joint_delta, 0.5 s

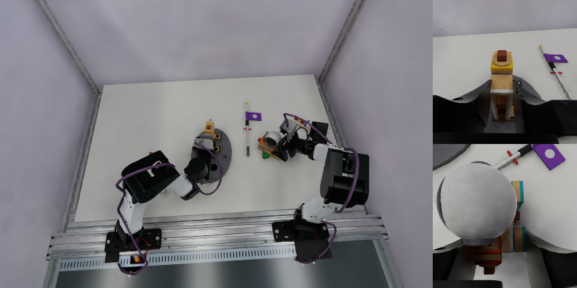R joints -16 90 37 -1 -52 -48, 336 -274 46, 56 66 -50, 77 -64 1, 63. L joints -55 116 39 85 -45 5, 357 16 113, 98 -16 8, -16 -99 1, 31. Camera -179 4 974, 50 -2 -86, -6 -100 -1

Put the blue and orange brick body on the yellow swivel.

R507438566348501504459 L509503505465518490469
